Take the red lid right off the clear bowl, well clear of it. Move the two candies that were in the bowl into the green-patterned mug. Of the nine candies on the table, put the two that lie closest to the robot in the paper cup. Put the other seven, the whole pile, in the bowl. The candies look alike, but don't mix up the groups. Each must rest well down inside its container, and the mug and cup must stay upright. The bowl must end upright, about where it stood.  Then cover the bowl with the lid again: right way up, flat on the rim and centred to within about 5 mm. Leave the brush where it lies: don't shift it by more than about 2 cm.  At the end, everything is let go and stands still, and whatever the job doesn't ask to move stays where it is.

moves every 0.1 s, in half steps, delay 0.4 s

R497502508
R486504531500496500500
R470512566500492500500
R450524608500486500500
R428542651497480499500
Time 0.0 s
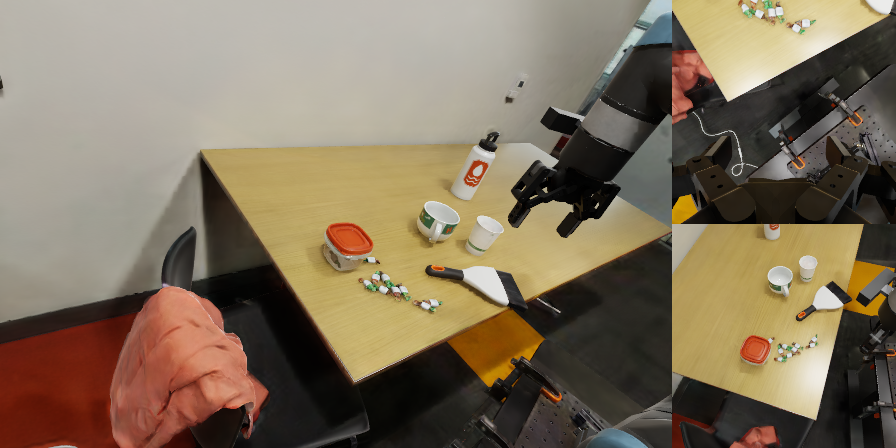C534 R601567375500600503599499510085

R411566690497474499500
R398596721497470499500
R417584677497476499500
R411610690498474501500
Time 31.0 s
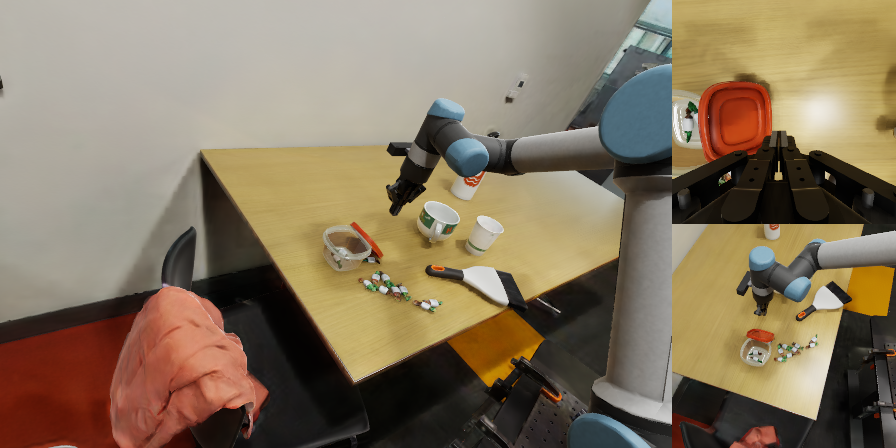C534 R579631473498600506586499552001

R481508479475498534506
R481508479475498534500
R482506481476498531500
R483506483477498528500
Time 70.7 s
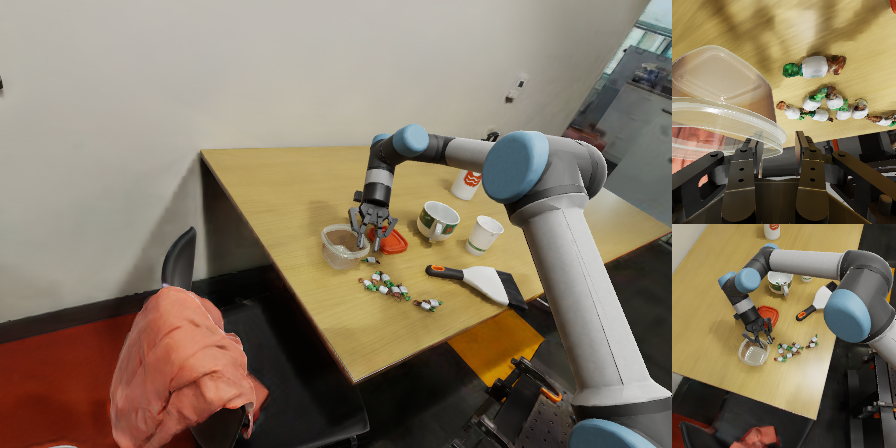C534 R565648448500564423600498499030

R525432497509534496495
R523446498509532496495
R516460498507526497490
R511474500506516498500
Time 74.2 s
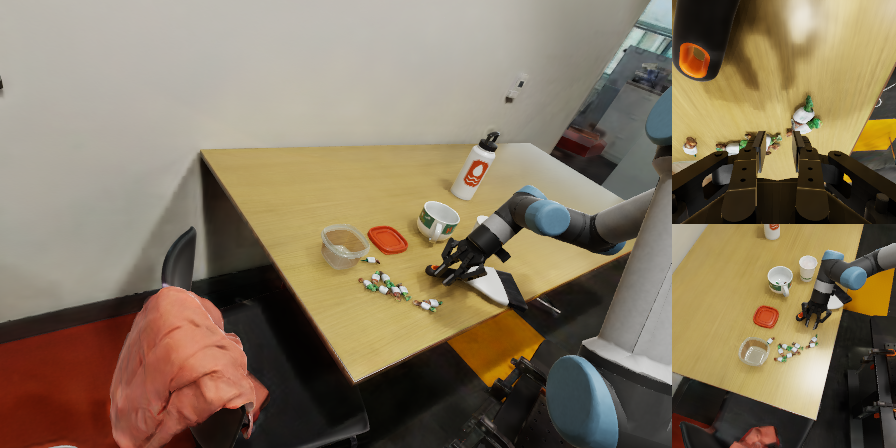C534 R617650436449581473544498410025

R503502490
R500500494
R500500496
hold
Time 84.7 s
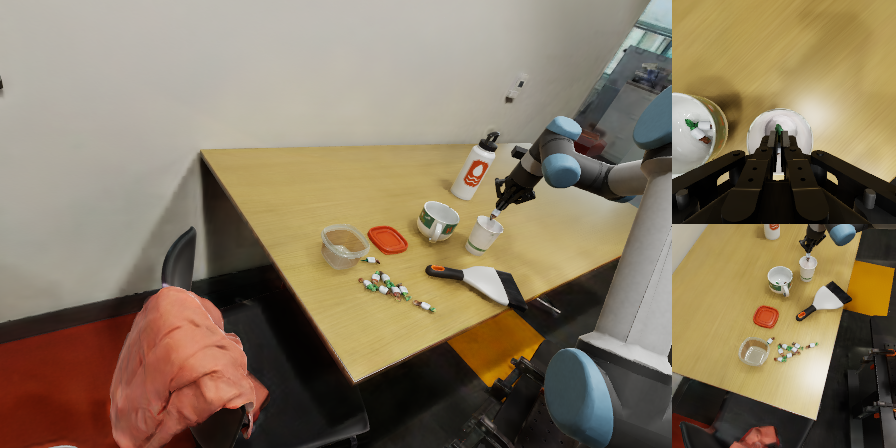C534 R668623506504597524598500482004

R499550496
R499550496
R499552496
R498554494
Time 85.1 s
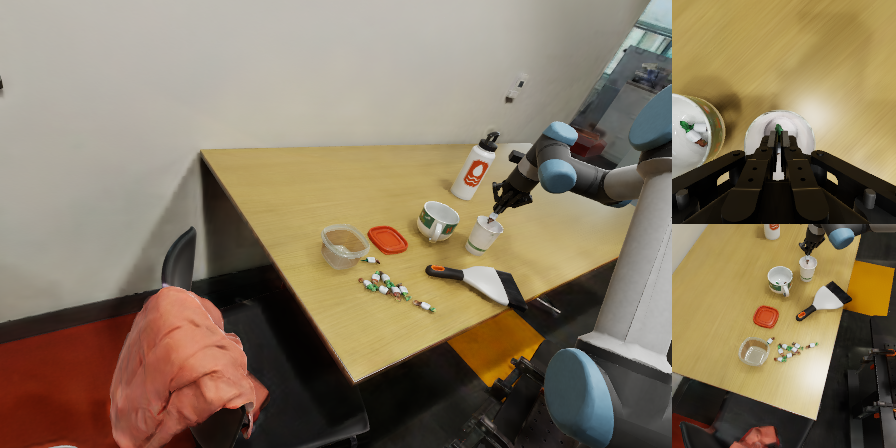C534 R668627506504597524598500482004

R500554494
R500556494
R500556494
R498550494
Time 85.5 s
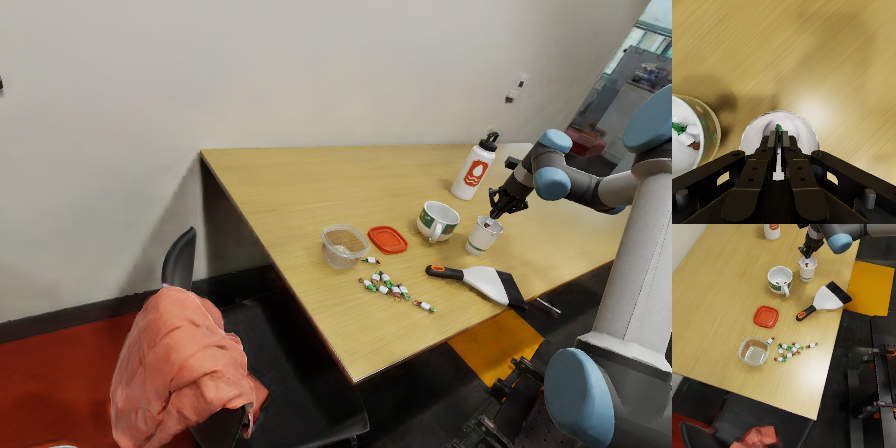C534 R668632506504597524598500482004

R498546494
R498544494
R498538494
R498534494
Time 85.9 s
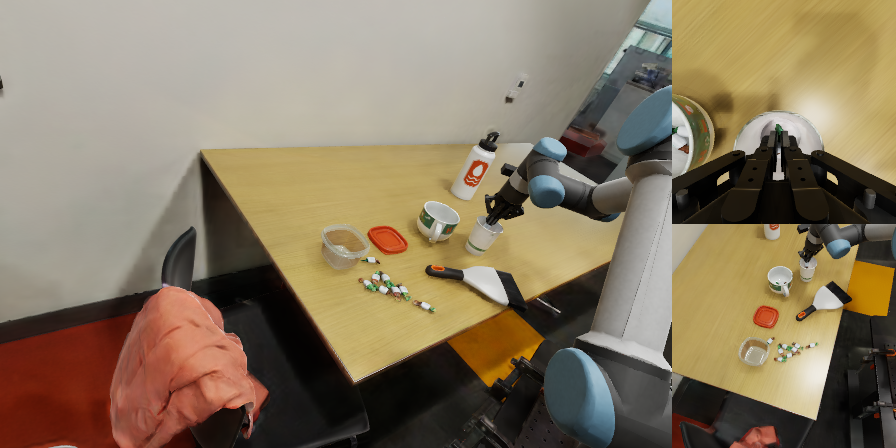C534 R668638506504597524598500482004

R498526494
R498520494
R498514494498502501514
R498510494498502501509
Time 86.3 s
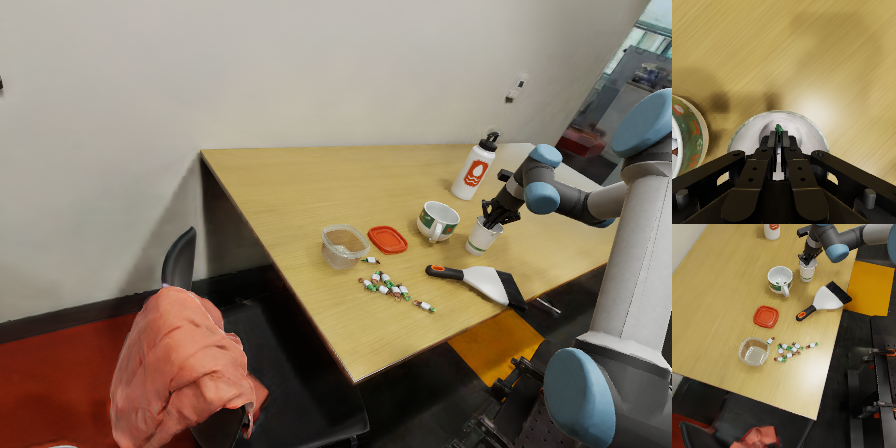C534 R668642506504597524598500482004

R498508494498500501509
R499504496500500500509
R499454498
R500404500
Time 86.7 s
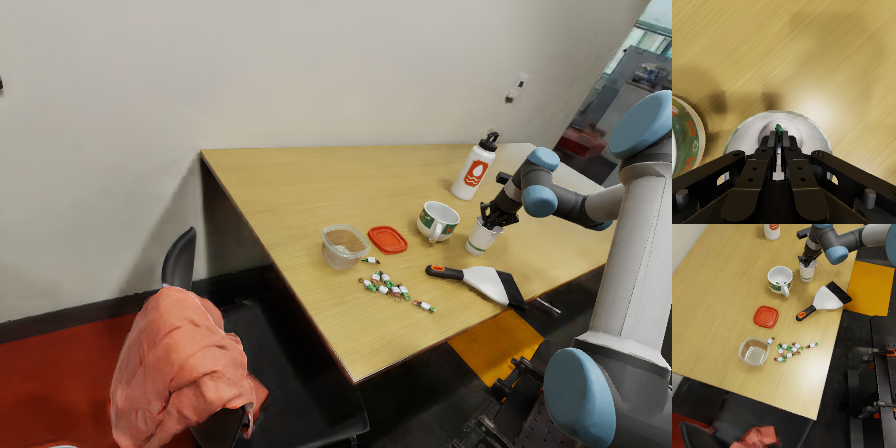C534 R668645506504597524598500482004

R492382484
R482372471
R469380448505484502500
R457390429510468503500
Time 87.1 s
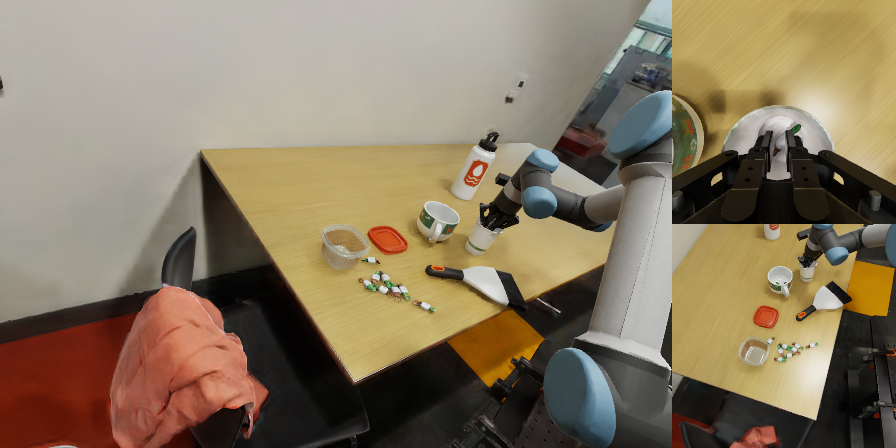C534 R668645505504597524598500481013

R449400415513452506512
R444404406518442508512
R456426427516452507512
R469446450510466505512
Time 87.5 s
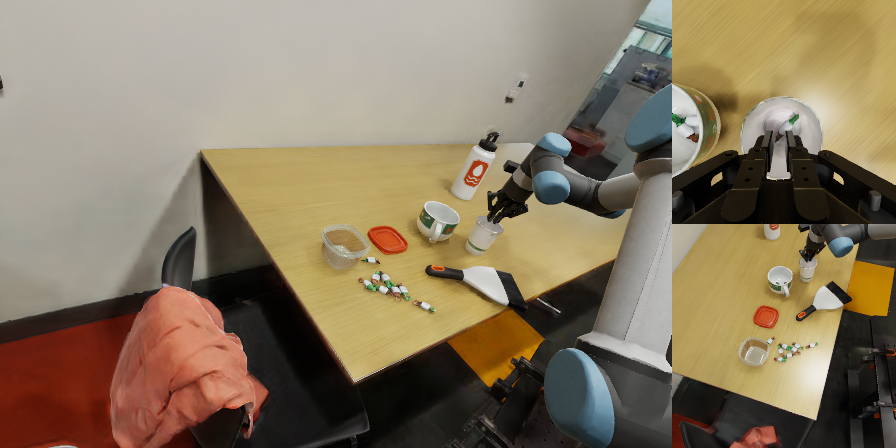C534 R666632502504597524599501483013

R483464472507480502500
R493478488504490500500
R499484496504494500500
R500486500
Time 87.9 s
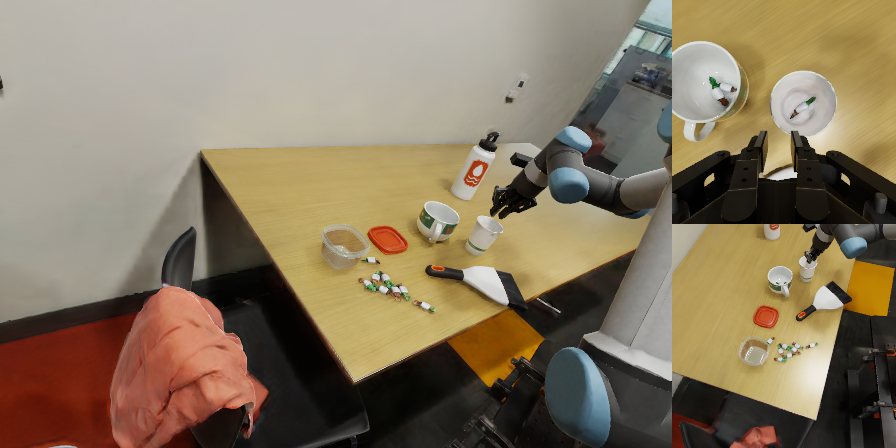C534 R661623493496596528600503501023

R501488502
R501492502
R501496502
hold
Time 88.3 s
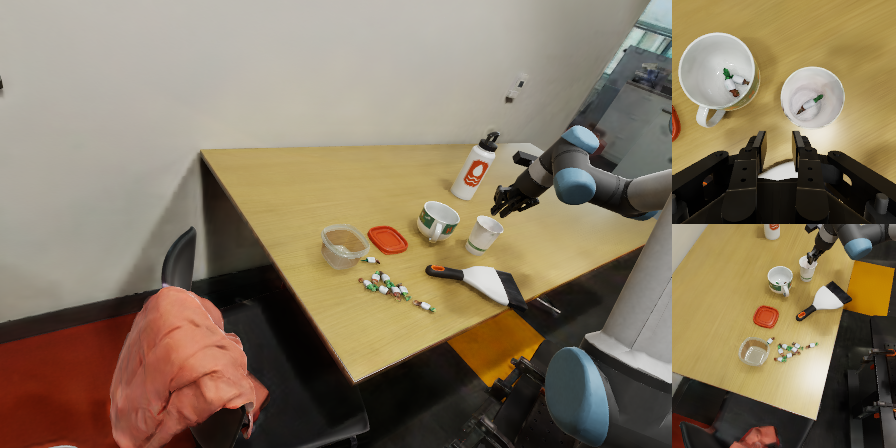C534 R658619489493595530599504510025

hold
hold
hold
R499508496498498501500
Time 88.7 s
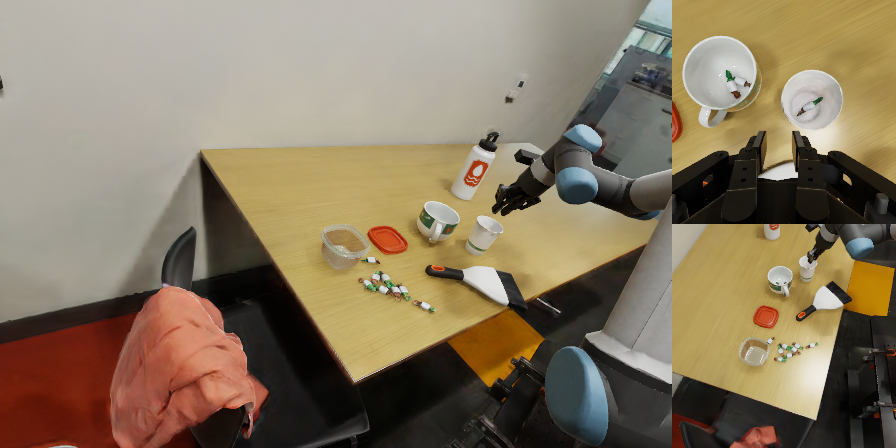C534 R658618489492595531599504511025

R489528483498490501500
R476554460499478503500
R458586433500464504500
R441614401503448507500
R425636370506436509500
R409646340509426512500
R397644315514418514500
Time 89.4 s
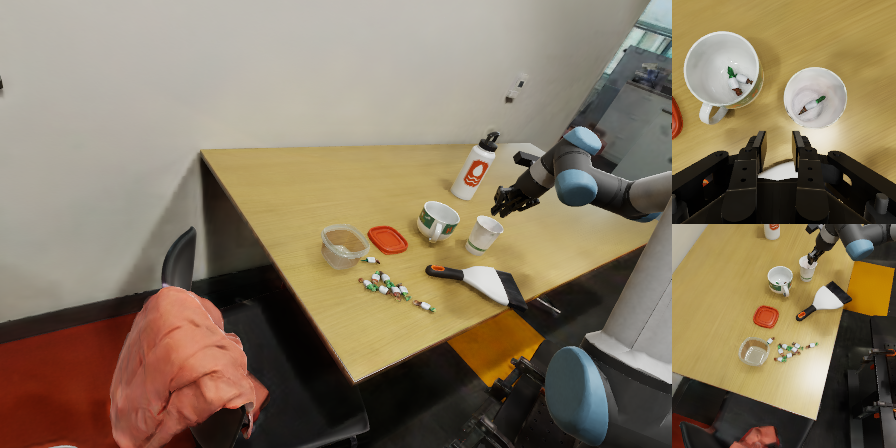C534 R658619488492595531599505513025

R416610348511436511500
R409598336513434512500
R404584323518432512500
R395576305523428515500
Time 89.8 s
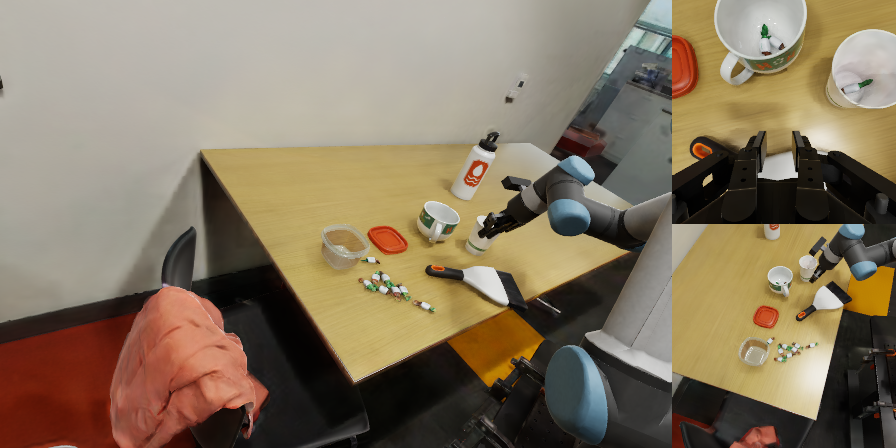C534 R649635474481594529592507538025

R389562294526426516500
R390544298527430515500
R400526316527438513500
R416512346524450512500
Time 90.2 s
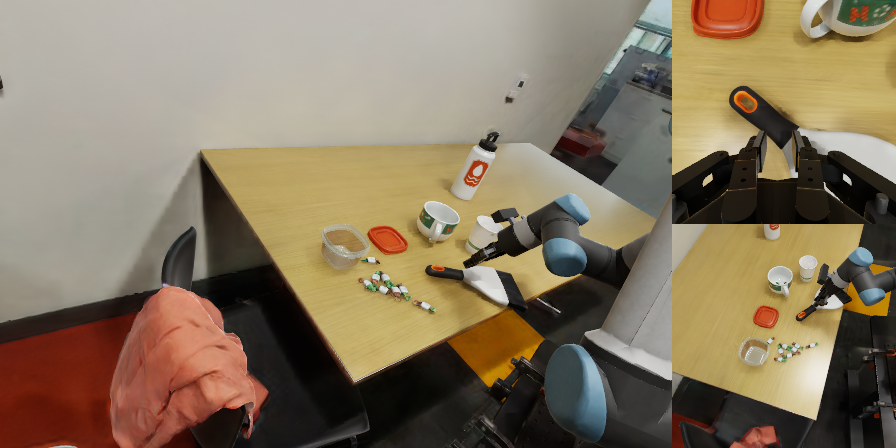C534 R639646457469591528580509560025

R437504385519464510500
R459502424511476506500
R476502456506486504500
R487502477503492503500
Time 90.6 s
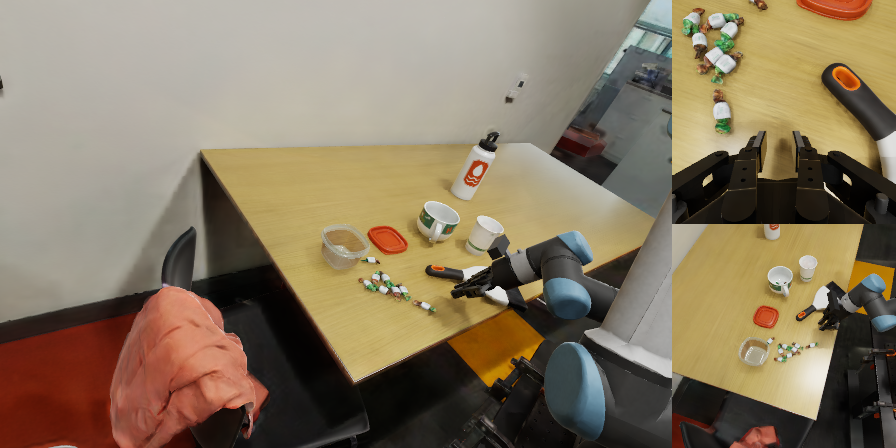C534 R626653433456586526558505581025

R493502488
R497502493
R499502496
hold
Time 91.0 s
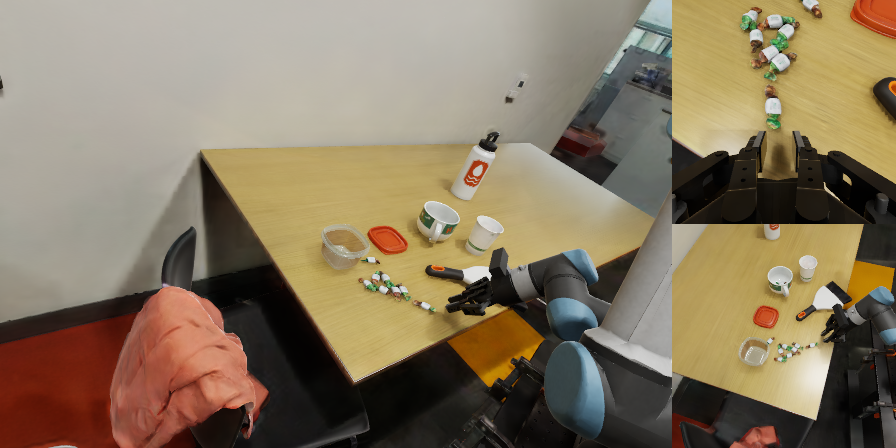C534 R619654420449582525545500589025

hold
hold
hold
hold
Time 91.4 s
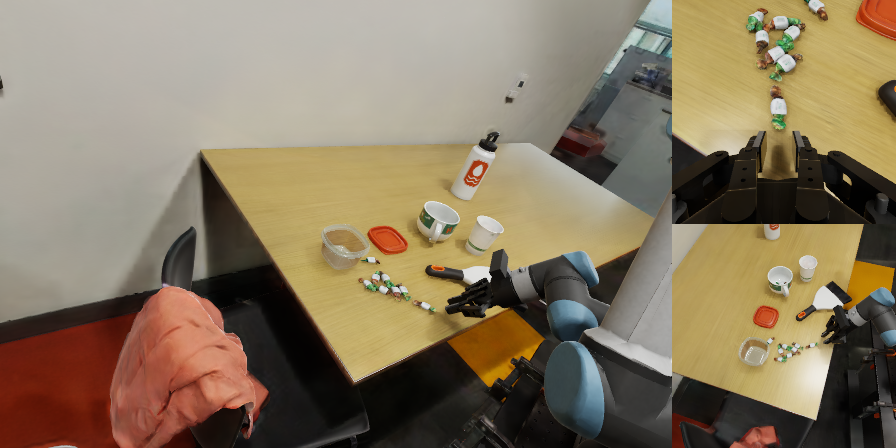C534 R618654419448582525544500590025

R490502506499498498500
R478506511499496498500
R469510514500494500500
R462512519500492500500
R459514522500490500500
R467510520500492500500
R475516514500494500500
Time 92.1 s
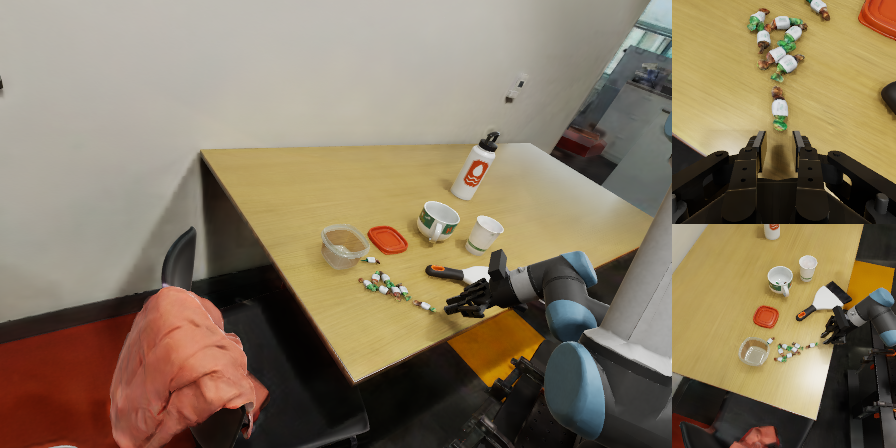C534 R617654419448582524543500590025

R485520510
R491524506
R496524506
R498522505
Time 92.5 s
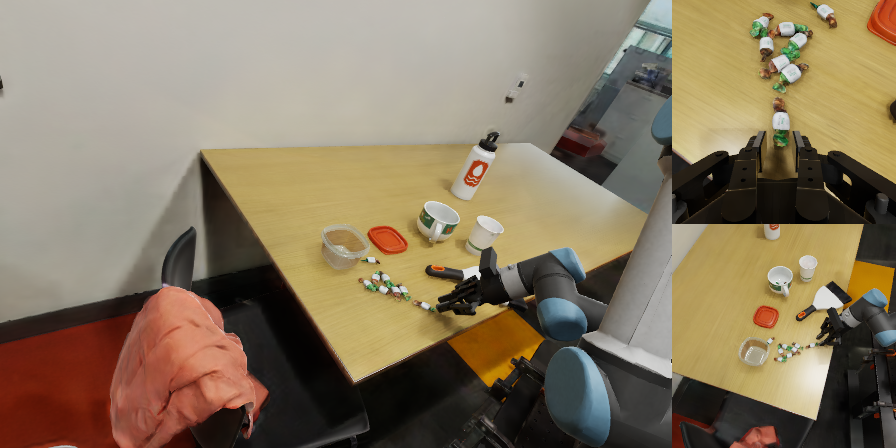C534 R613656421447582522540501592025

R500520504
R500514504
R499510503
R499506503
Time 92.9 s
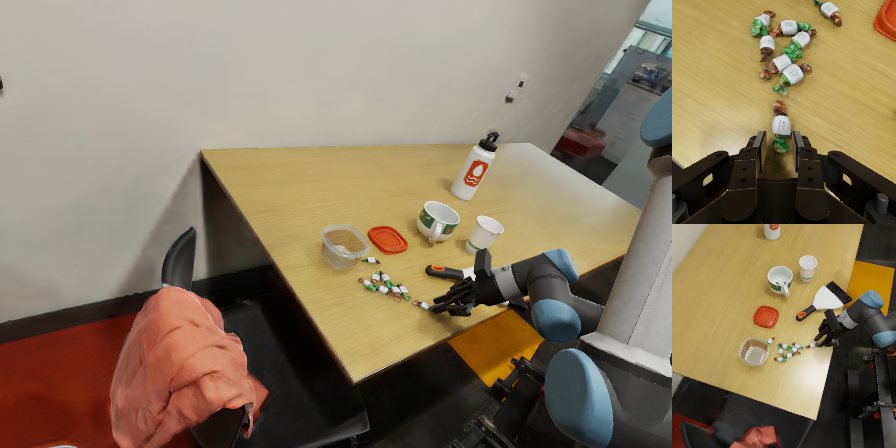C534 R612658422447582522539501592025

hold
R500500504502500499475
R500500504502500499475
R500500504502500499475
